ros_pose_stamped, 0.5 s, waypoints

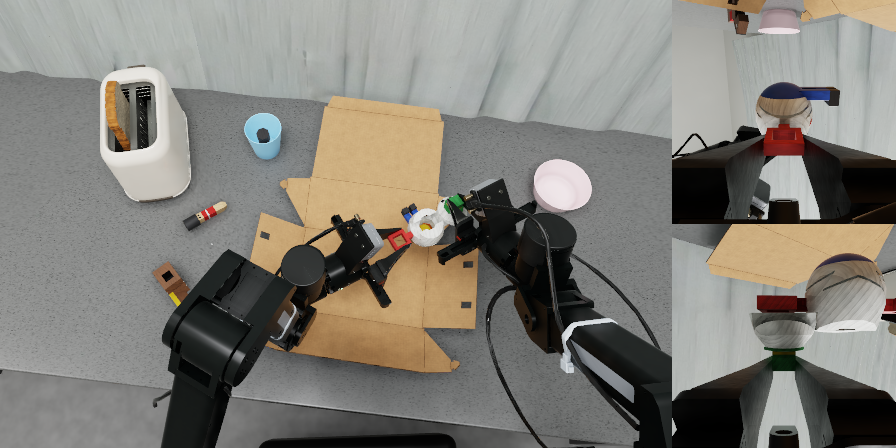R 409 -153 226, 82 43 -37, -47 88 0, 18. L 365 -65 181, 46 -89 -5, 89 46 -1, 29. Camera 60 52 956, 40 -2 -92, -2 -100 1
right_pose: {position: {x: 0.4087, y: -0.1534, z: 0.2263}, orientation: {x: -0.200, y: 0.803, z: 0.133, w: 0.545}}
right_gripper: {position: 0.0178}
left_pose: {position: {x: 0.3647, y: -0.0649, z: 0.1810}, orientation: {x: 0.373, y: 0.622, z: -0.360, w: 0.587}}
left_gripper: {position: 0.0290}

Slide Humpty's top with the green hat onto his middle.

right_pose: {position: {x: 0.4036, y: -0.1429, z: 0.2266}, orientation: {x: -0.199, y: 0.806, z: 0.135, w: 0.541}}
right_gripper: {position: 0.0000}
left_pose: {position: {x: 0.3649, y: -0.0641, z: 0.1813}, orientation: {x: 0.374, y: 0.620, z: -0.357, w: 0.590}}
left_gripper: {position: 0.0000}
